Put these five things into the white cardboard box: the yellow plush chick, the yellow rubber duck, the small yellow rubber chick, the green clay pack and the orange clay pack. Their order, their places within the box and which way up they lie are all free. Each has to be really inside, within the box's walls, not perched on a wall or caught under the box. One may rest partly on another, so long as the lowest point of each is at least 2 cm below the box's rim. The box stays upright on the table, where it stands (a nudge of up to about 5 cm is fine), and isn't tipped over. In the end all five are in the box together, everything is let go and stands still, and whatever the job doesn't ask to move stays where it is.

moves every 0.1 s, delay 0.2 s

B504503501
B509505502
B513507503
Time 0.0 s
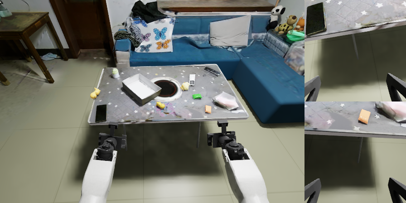C547 R588685361509560579599487499089e579657209 L446691360494563577599515495089e450657210 E500547

B516509504
B517510504
B517510504
B518510504
B518510504
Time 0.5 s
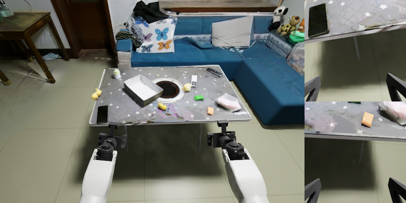C545 R591677372507560579599487501089e584649220 L449682369493563577599515497089e456649219 E500547

B518510504
B518511504
B517511504
B517511504
B517510504
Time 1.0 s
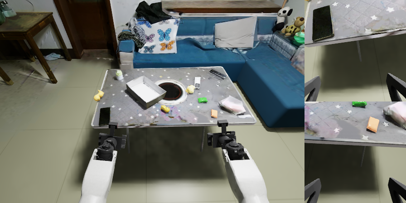C545 R590680366509560579599487499089e581652214 L448686365494563577599515495089e452653215 E500547

B518510504
B518510504
B518510504
B518510504
B518510504
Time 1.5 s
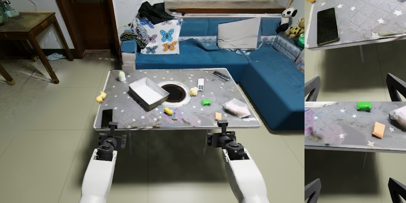C545 R589681366508560579599487500089e580653214 L447687364494563577599515496089e452653214 E500547

B517510504
B517510504
B517511504
B518511504
B518511504
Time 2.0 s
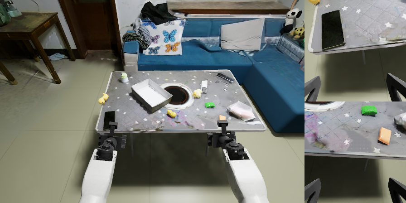C546 R589682365508560579599487500089e580654213 L447688363494563577599515496089e452654213 E500547

B518510504
B518510504
B518510504
B517510504
B517510504
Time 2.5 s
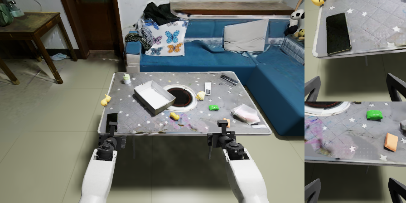C547 R587681360508560579599487500089e579653208 L445687358493563577599515496089e450654208 E500547

B517510504
B518510504
B518510504
B518510504
B518510504
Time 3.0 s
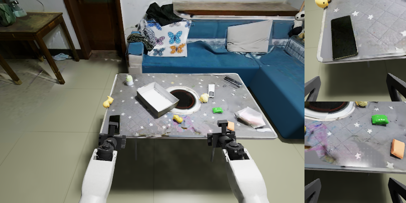C546 R589684366508560579599487500089e580656214 L447689365494563577599515496089e451656214 E500547

B518511504
B518511504
B518511504
B517510504
B517510504
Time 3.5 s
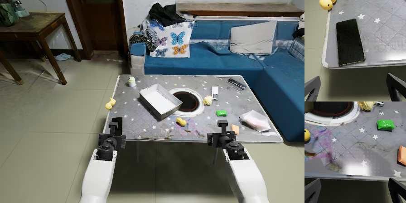C546 R589684363508560579599487500089e581656211 L447690361493563577599515496089e452656211 E500547

B517510504
B517510504
B518510504
B518510504
B518510504
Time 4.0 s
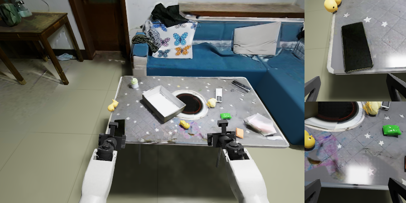C546 R589682364508560579599487500089e581654212 L447688363494563577599515496089e452654212 E500547

B518510504
B518510504
B518510504
B518510504
B518511504
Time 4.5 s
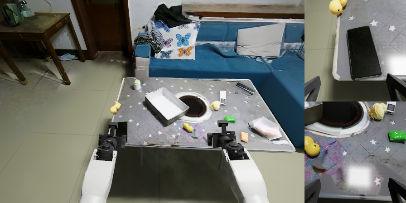C547 R590683364508560579599487500089e581655212 L448689362494563577599515496089e452656212 E500547

B517511504
B517511504
B517510504
B518510504
B518510504
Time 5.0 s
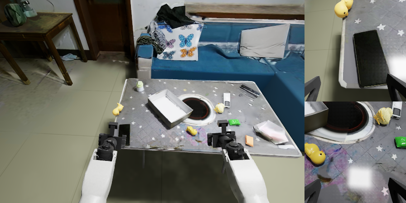C546 R585681363509560579599487499089e576653211 L443687362494563577599515495089e447654212 E500547

B518510504
B518510504
B518510504
B518510504
B518510504
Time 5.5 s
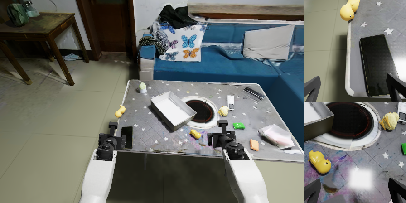C546 R589681365508560579599487500089e581653213 L447686363494563577599515496089e452653212 E500547

B517510504
B517510504
B517510504
B518510504
B518510504
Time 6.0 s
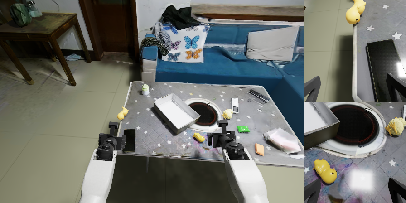C546 R591681363508560579599487500089e582653211 L449686362494563577599515496089e454653212 E500547

B518510504
B518510504
B518510504
B518510504
B518510504
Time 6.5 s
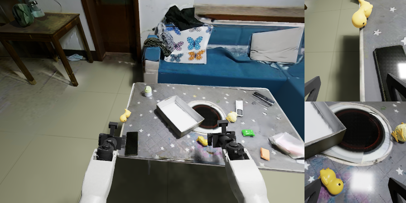C546 R586683366508560579599487500089e577655214 L444688365494563577599515496089e448655215 E500547

B518510504
B518511504
B517511504
B517511504
B517510504
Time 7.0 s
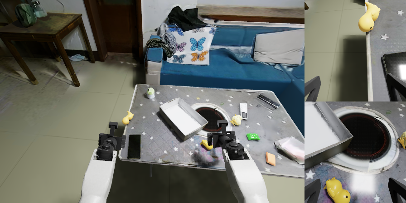C546 R587682366508560579599487500089e578654214 L445687365494563577599515496089e450654214 E500547

B518510504
B518510504
B518510504
B518510504
B518510504
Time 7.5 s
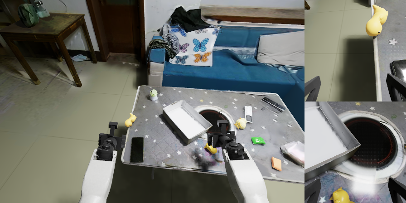C546 R586681362508560579599487500089e577653210 L444687361494563577599515496089e448653211 E500547

B518510504
B518510504
B518510504
B518510504
B518510504
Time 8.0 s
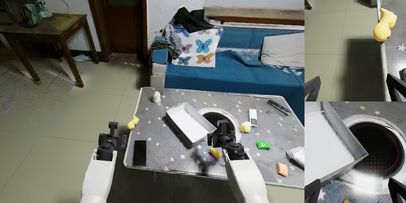C546 R587687364508560579599487500089e579659212 L445692362493563577599515496089e451659211 E500547

B518510504
B518510504
B517510504
B517510503
B517510504
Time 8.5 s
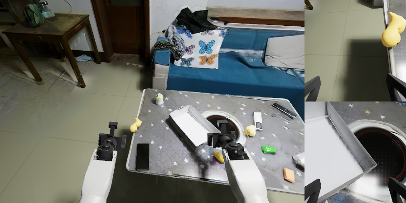C546 R589683363508560579599487500089e581655211 L447688361493563577599515496089e453655210 E500547

B518510504
B518510504
B518510504
B518510504
B518510504
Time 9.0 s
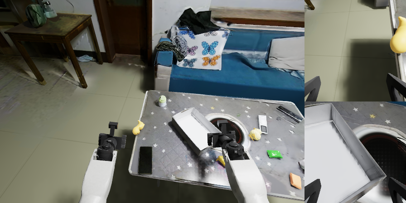C547 R588683363508560579599487501089e580655211 L446688361493563577599515497089e452655210 E500547

B518510504
B518510504
B518510504
B518510504
B518510504
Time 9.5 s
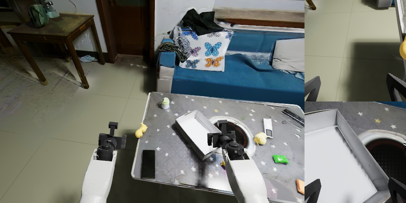C546 R587686361508560579599487500089e579658209 L445692359493563577599515496089e450658209 E500547

B518510504
B517510504
B517510504
B517510504
B518510504
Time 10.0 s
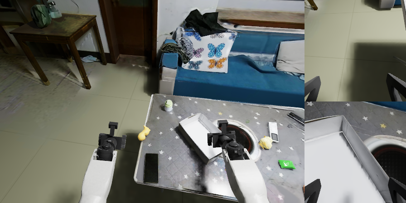C546 R594680367508560579599487500089e585652215 L452686365494563577599515496089e457653215 E500547

B518510504
B518510504
B518510504
B518510504
B518510504
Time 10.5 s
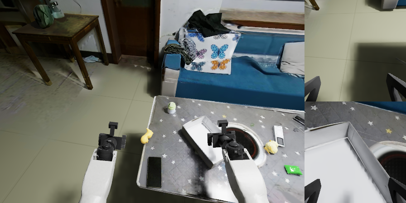C546 R590687364508560579599487500089e580659212 L448692363494563577599515496089e452659213 E500547

B518510504
B518510504
B518510504
B518510504
B518510504
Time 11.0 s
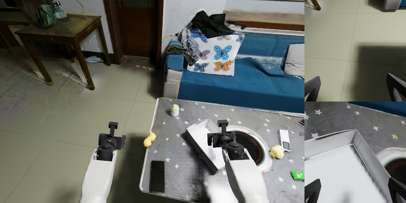C546 R590682363508560579599487500089e581654211 L448688361493563577599515496089e453654211 E500547

B518510504
B518510504
B518510504
B513508503
B509506501
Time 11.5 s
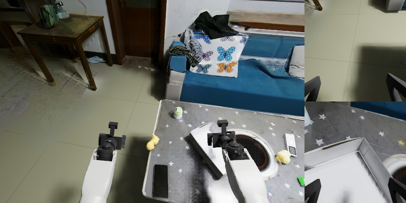C546 R591682365508560579599487500089e582654213 L449688363493563577599515496089e454654213 E500547

B505503500
hold
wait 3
R506500497499498500500
R511501494498496500500
R520501491497494500500
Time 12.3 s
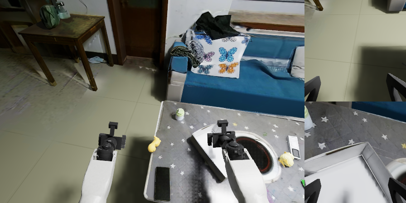C546 R589677368508560579599487499089e579649216 L447683367494563577599515496089e451649216 E500547

R528503487496493499500
R533502484495491498500
R536503482494489498500
R538503482494489498500
R540502482494489498500
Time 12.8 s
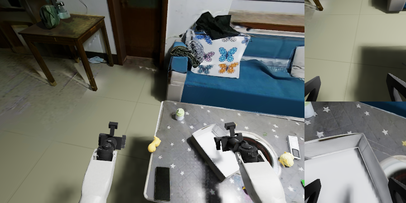C546 R597679362497565576598488514089e595646212 L447683367494563577599515496089e451649216 E500547

R538502482494489498500
R538503482494489497500
R540504482494489497500
R538504482494489498500
R539503483495489497500
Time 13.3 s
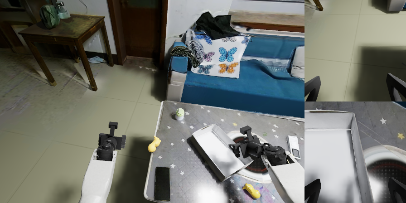C546 R613679354483572567593489535089e618637209 L447683367494563577599515496089e451649216 E500547

R539503482495489497500
R538503482494489497500
R538503482494489496500
R538502483495489496500
R538502482495489496500
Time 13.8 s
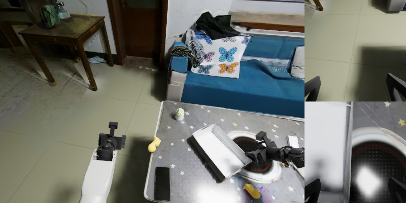C546 R628681346474578557585491552089e636625207 L447683367494563577599515496089e451649216 E500547

R537504481494489497495
R536504481494489496495
R537503483495490496500
R537502483495489496500
R538503482495489496500
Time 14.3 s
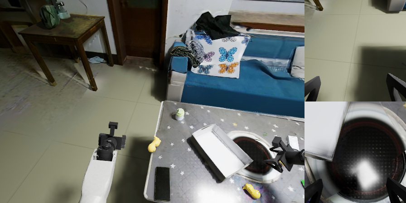C546 R646682336467584543571492570084e650612208 L447683367494563577599515496089e451649216 E500547

R537502483495489495500
R537501484495490495500
R537500485496489495500
R538500485496489495500
R538501484496490495500
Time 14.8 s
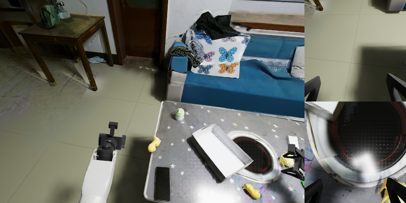C546 R662684327464589529556495583084e657602211 L447683367494563577599515496089e451649216 E500547

R537500485496490495500
R536500485496489495500
R536501485497489495500
R537501486497490495500
R523500491498495496500
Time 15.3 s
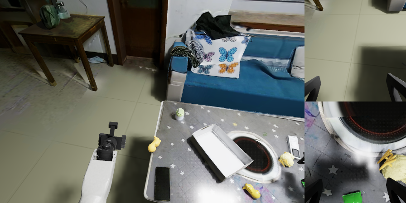C546 R679685318467593516538497592084e661596215 L447683367494563577599515496089e451649216 E500547

R520501493499495497500
R519503491498493497500
R520504491498494497500
R514501496499497498500
R510501498500497498500
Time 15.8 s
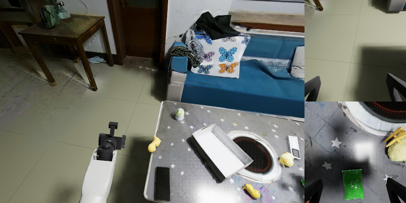C546 R691687312470595509526499597084e662594218 L447683367494563577599515496089e451649216 E500547

R510502496499497498500
R511503495499497498500
R510502496
R508502498499498499500
R507503497
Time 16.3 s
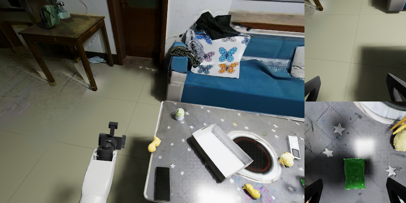C546 R696689310473596506521499598084e661594220 L447683367494563577599515496089e451649216 E500547

R507502498500498499500
R506502497
R505503497
R502502499
hold
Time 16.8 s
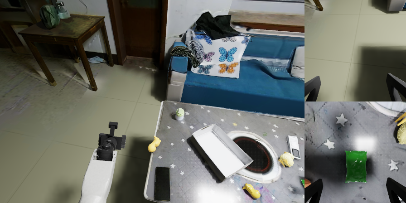C546 R699689308474596505518500598084e661594221 L447683367494563577599515496089e451649216 E500547

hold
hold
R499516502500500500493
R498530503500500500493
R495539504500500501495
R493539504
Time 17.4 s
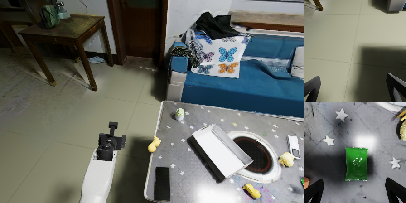C546 R701692308475597504518500598079e660596223 L447683367494563577599515496089e451649216 E500547

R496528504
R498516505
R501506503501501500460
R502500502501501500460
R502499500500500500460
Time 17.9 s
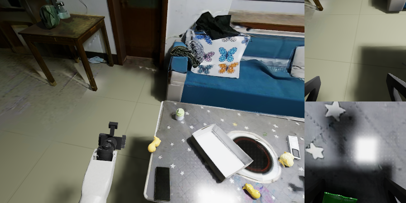C546 R698708308474596504517501598070e653606230 L447683367494563577599515496089e451649216 E500547

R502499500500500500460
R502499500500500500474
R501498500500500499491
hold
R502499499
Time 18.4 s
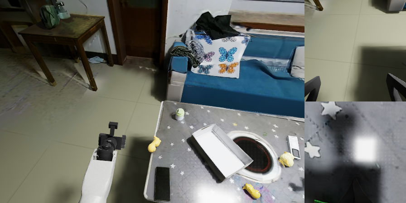C546 R699708309474596505518500598000e653606231 L447683367494563577599515496089e451649216 E500547

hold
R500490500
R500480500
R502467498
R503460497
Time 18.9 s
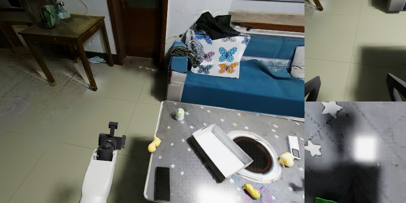C546 R699706309475597505518500598000e654604229 L447683367494563577599515496089e451649216 E500547

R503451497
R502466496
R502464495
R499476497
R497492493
